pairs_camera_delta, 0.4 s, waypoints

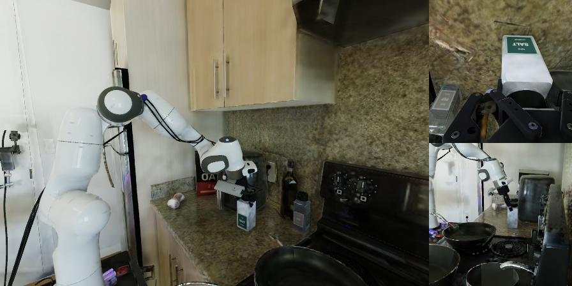R 146 286 863, 27 88 40, -73 -8 68, 68. Camera 530, -2 -99 -14

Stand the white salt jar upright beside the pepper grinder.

position x=+7 y=-8 z=+2 rotation rx=-0.2 ry=+0.2 rz=+0.1 grip=-40
